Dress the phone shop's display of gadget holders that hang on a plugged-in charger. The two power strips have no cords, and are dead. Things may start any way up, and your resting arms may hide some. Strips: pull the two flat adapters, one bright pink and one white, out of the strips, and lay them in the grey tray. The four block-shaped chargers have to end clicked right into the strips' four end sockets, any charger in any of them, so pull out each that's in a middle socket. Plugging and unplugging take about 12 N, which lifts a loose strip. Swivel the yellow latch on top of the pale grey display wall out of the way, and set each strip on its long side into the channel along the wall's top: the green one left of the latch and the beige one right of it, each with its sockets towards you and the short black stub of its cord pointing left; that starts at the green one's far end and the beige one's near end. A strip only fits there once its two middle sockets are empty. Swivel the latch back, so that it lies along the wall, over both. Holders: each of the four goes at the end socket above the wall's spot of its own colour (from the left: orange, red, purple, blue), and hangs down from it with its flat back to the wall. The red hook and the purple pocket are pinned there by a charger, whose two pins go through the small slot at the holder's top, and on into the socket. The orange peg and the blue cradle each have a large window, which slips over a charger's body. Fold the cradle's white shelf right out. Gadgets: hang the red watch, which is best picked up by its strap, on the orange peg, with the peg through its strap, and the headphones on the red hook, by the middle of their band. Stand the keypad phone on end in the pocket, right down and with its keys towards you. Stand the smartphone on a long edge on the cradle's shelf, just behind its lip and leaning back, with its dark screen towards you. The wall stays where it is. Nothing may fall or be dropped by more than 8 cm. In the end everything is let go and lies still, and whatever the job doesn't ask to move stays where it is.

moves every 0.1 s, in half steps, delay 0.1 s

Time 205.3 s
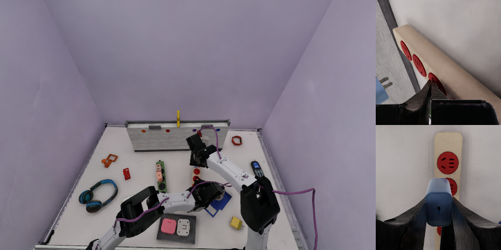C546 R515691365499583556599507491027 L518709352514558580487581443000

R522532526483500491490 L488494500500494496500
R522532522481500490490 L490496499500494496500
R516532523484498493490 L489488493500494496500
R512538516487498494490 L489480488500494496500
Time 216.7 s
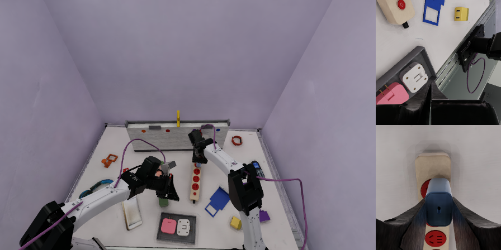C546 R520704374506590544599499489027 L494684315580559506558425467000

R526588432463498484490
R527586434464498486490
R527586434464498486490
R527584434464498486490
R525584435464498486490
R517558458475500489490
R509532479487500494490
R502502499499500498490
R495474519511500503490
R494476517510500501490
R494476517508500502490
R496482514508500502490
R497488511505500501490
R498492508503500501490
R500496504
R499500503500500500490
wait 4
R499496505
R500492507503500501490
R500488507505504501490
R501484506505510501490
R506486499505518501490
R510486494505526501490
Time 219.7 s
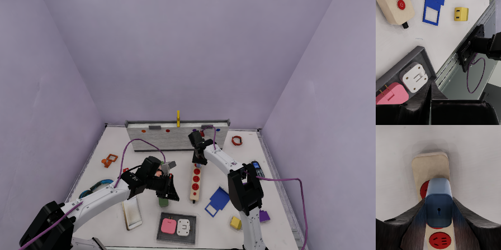C546 R520704373509589544598501478027 L494684315580559506558425467000

R526490469501534497490
R527490466498534497490
R527490463496532498490
R526492462495532496490
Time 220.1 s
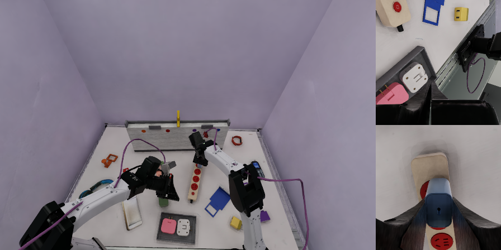C546 R522704373514589544594503466027 L494684315580559506558425467000

R526494457494530497490
R527496454493528495490
R525498455492522493490
R523500456490516494490
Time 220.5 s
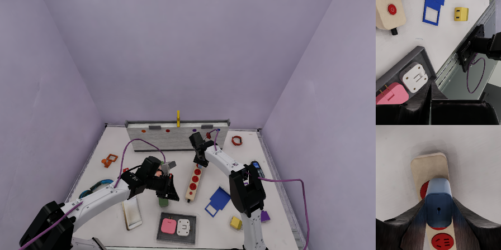C546 R523704372517588544590504457027 L494684315580559506558425467000

R521500460490512494490
R519500461489510493490
R517498462489510493490
R517498462491510492490
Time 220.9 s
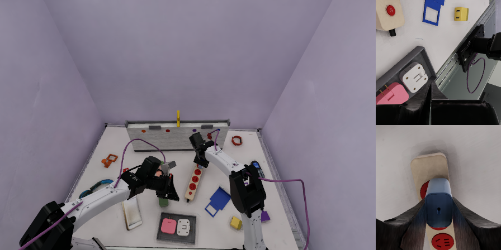C546 R524704371518588543589505455027 L494684315580559506558425467000

R517498462491510492490
R517500462491508492490
R516498463489508493490
R516498463489508493490
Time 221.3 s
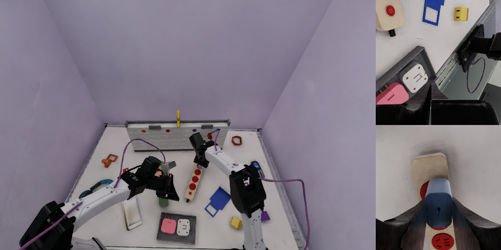C546 R524704371518588543589505454027 L494684315580559506558425467000

R516500463491508492490
R515498466492506493490
R512500468492502493490
R508498474491500496490
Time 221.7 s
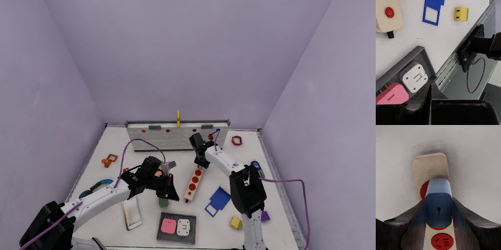C546 R525704369521588542587503450027 L494684315580559506558425467000

R503498482494498497490
R500498488495496499490
R499498491
R499498494
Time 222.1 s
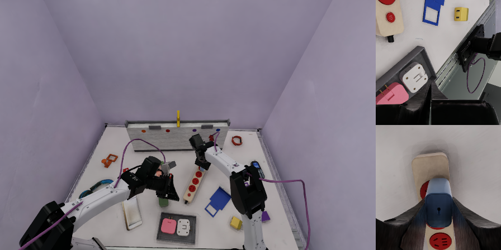C546 R526704367523589539586500449027 L494684315580559506558425467000

R498498497
R497498499
R496498500
R495498503
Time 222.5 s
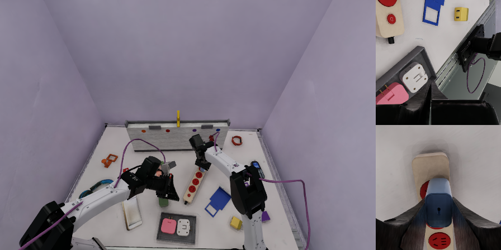C546 R527704366524589538586499449027 L494684315580559506558425467000

R495498503
R495498503
R490486515507500505523
R484476528514500508523
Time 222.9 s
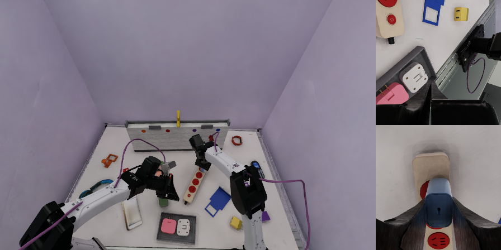C546 R527704366524589538587498450027 L494684315580559506558425467000

R484476528514500508522
R483474535518502508500
R484466537521502509500
R487458538522504510500
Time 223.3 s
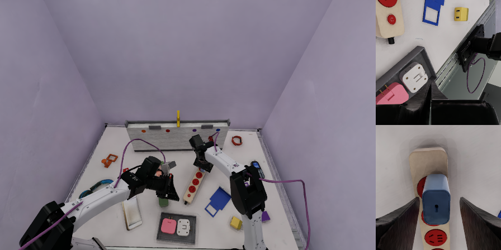C546 R527705365523591536587497452049 L494684315580559506558425467000

R487440538528504512500
R487420538530504513500
R487406538533504513500
R489404537533504513500
R490418536530504513500
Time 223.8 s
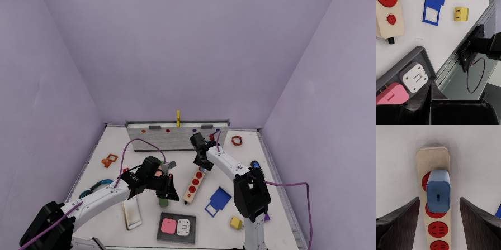C546 R526698365520589540588502452049 L494684315580559506558425467000

R490430536528504512500
R490446536524504509500
R491458533521504509500
R492464535520504507500
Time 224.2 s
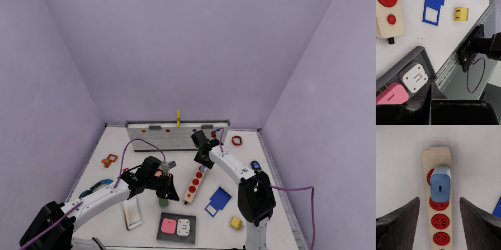C546 R526693365518588544588506452049 L494684315580559506558425467000

R490466536520504507500
R490464536520504507500
R490464536520504507500
R490466536520504507500
R491468533518504508500
R492472530517504506500
R497482523511504503500
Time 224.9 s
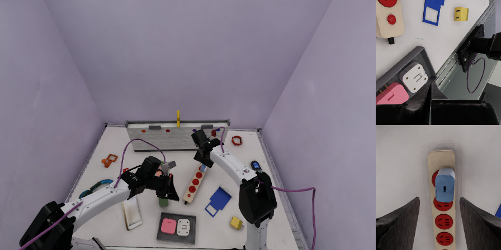C546 R525690367516586548587510452049 L494684315580559506558425467000

R500490516507504500500
R503496510
R502502503
R503506501
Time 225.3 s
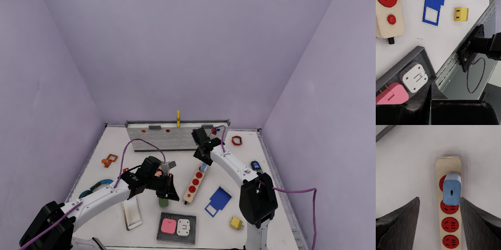C546 R524688369516584552587513452049 L494684315580559506558425467000

R502506499
R502506499
R502508496
R502508496
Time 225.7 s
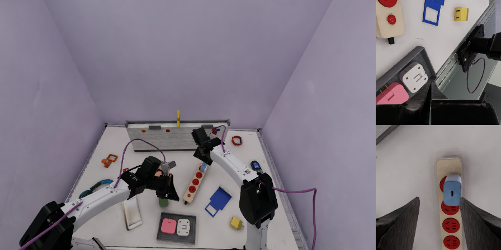C546 R524687370516584552586514452049 L494684315580559506558425467000

R502508496
R502508496
R502508496
R502508496
R502508496
R502508496
R502508496
R506508490496496498510
R507510484496492498510
R518514467494482494508
R525518451493472492500
R533512433495458491500
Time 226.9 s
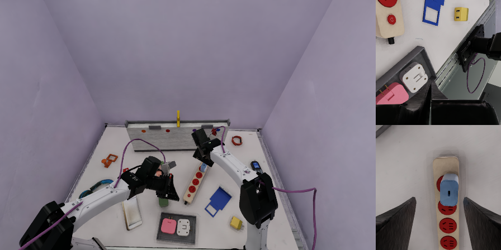C546 R526690367517585550588510453058 L494684315580559506558425467000

R531496429500448496500
R531490429502442496500
R529494430502438496500
R529502430500436496500
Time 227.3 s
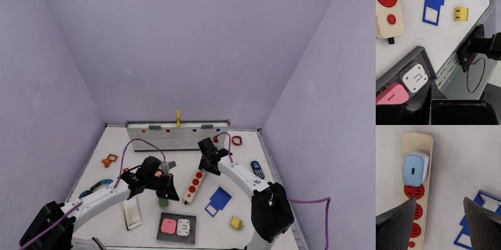C546 R533692355512586549596503471058 L494684315580559506558425467000

R527510427499434494500
R529512426499434494500
R528512424499432494500
R528512424499432494500
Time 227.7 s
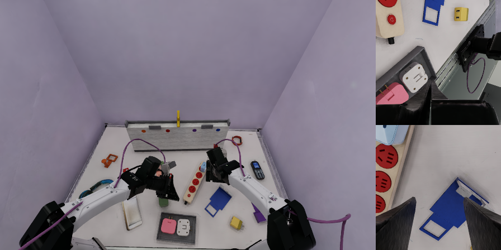C546 R540694343504587548600498496058 L494684315580559506558425467000

R528514424496432493500
R528516421496432493500
R529520419495432491500
R532524415493432492500
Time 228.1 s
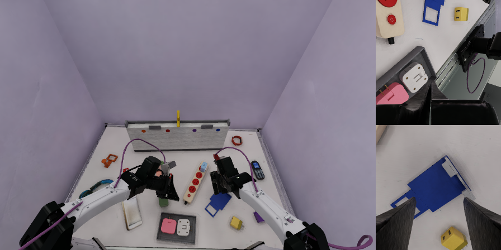C546 R546695332495588547597493523058 L494684315580559506558425467000

R533526409492432491500
R534528407490430490500
R534530402487430489500
R533532400487430489500
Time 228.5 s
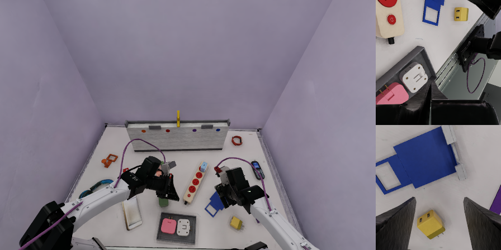C546 R553696320489589544587487547058 L494684315580559506558425467000

R531534401485432490500
R519530420487446494500
R515530429486450496500
R510532437487456498500
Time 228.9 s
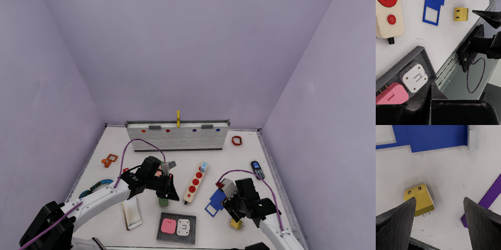C546 R559698310485591539572483567058 L494684315580559506558425467000

R511534438487460498500
R505532444488464500500
R499530454489468502500
R498532460488472503500
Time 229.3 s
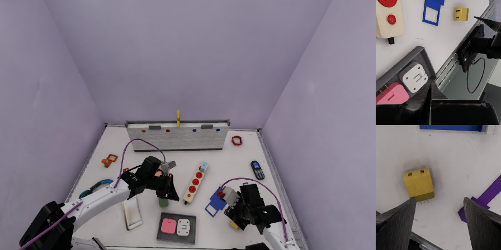C546 R563700304484592535561482577058 L494684315580559506558425467000

R496532461489476504500
R495530464489478504500
R493528467491480505500
R490530471492484507500
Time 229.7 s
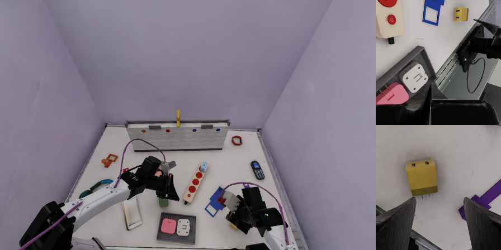C546 R564702301484593532555482581058 L494684315580559506558425467000

R488532472492486507500
R487530477492488507500
R486524480493490508500
R485520486493490508500
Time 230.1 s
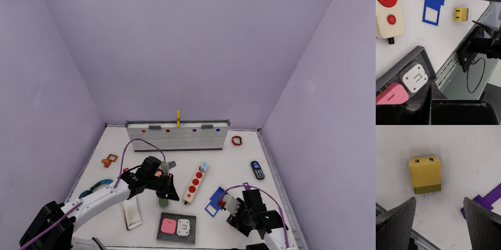C546 R565704299484594530553482583058 L494684315580559506558425467000

R485518486493492508500
R485518486493492508500
R485518486493492508500
R486516487495492507500
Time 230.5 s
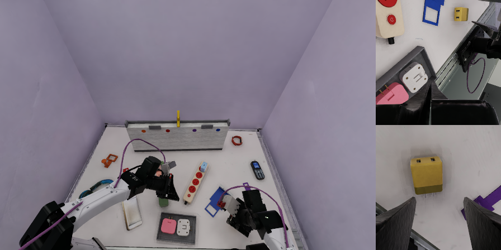C546 R565704299483594529552483584058 L494684315580559506558425467000

R489510493497494506500
R495502499
hold
hold
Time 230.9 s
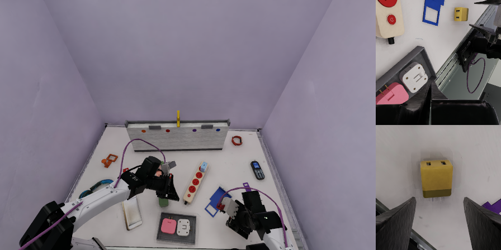C546 R563706297479594527549487586058 L494684315580559506558425467000

hold
hold
R500512500492502498500
R502522499485502497500
R502522499486502496500
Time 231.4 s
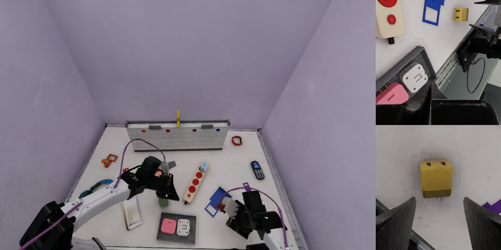C546 R563706297478594526549488586058 L494684315580559506558425467000

R503524501485504497500
R502520503489502497500
R502520503491504496500
R501518502491502496500
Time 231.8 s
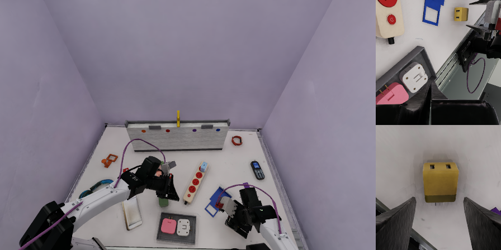C546 R563710297480596517549495587058 L494684315580559506558425467000

R503518501491502496500
R503520501490502494500
R503518501491502496500
R503512501495502496500
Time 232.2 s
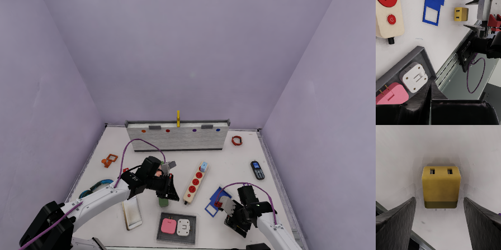C546 R563713297480597511549500587058 L494684315580559506558425467000

R502506499
R503502498
R502502496
R504502495
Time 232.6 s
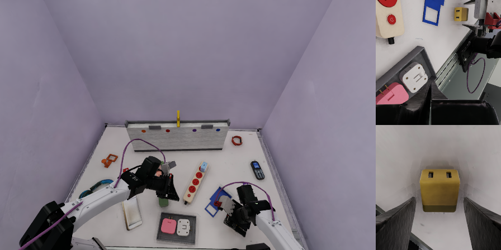C546 R563714297481598510549501587058 L494684315580559506558425467000

R502502496
R502502496
hold
hold
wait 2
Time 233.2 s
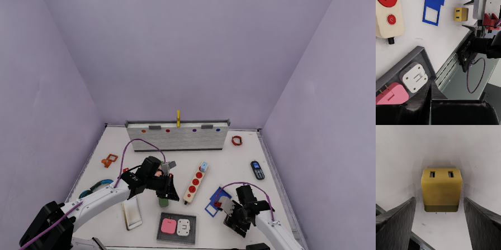C546 R563714296482598510550501587058 L494684315580559506558425467000

hold
hold
R500500500500500500460
R500500500500500500460
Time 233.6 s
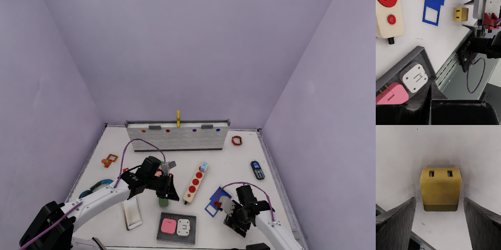C546 R564714296482598510550500586054 L494684315580559506558425467000

R500500500500500500460
R500500500498500501460
R500500500498500501460
R500500500500500500460
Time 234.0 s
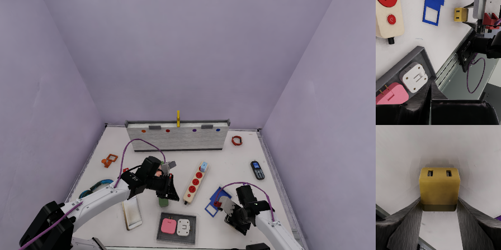C546 R564714296482598510550500586040 L494684315580559506558425467000

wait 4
R501494502503500501490 L500500500500500500540
R501490502505500501490 L500500500500500500540
R498478504514500504490 L500500500500500500539
R495466503520500507490 L500500500500500500508
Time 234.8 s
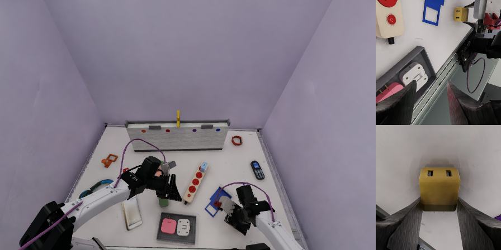C546 R564713297482598512550499586040 L494684315580559506558425467040

R477458504524500514490
R459454505525500520490
R433462508520498527490 L504502500
R413468513515498533490 L509504499501502502500
